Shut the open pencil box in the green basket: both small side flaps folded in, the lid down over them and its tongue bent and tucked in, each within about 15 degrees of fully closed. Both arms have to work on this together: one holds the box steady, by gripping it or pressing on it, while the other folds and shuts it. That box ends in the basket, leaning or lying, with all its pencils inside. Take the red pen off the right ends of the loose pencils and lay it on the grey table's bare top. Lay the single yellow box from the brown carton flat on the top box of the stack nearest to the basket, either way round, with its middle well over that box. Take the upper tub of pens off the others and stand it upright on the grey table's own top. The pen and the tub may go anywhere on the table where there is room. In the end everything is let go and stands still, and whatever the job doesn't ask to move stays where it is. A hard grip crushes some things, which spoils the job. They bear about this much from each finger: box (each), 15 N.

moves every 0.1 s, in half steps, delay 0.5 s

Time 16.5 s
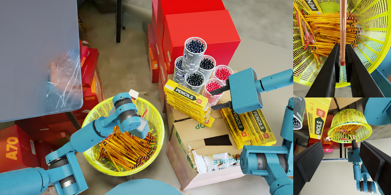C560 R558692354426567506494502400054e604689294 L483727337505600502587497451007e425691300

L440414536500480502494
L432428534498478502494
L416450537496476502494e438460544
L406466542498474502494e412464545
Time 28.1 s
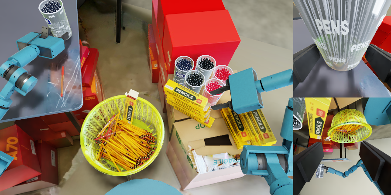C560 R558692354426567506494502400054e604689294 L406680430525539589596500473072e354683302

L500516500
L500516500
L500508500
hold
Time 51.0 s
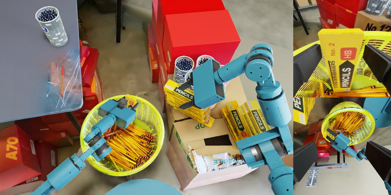C560 R528685353441581502496500400072e600676306 L479745382543551574587498450065e399714265

L499472482
L500492496
hold
hold
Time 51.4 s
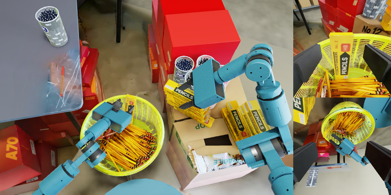C560 R528685353441581502496500400072e600676306 L475736374543552574587499451065e395715260

hold
hold
hold
hold
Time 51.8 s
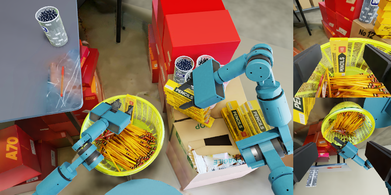C560 R528685353441581502496500400072e600676306 L475730371543551574587498451065e395715259

hold
hold
hold
hold
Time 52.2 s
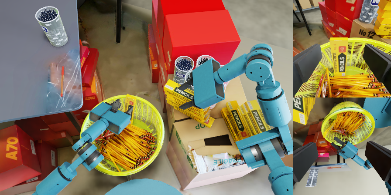C560 R528685353441581502496500400072e600676306 L474730371543551574587498451065e395715259

hold
hold
hold
hold
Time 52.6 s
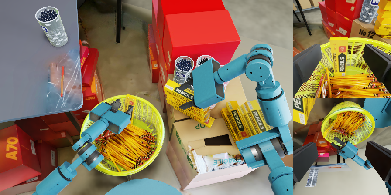C560 R528685353441581502496500400072e600676306 L474730371543551574587498451065e395715259

done
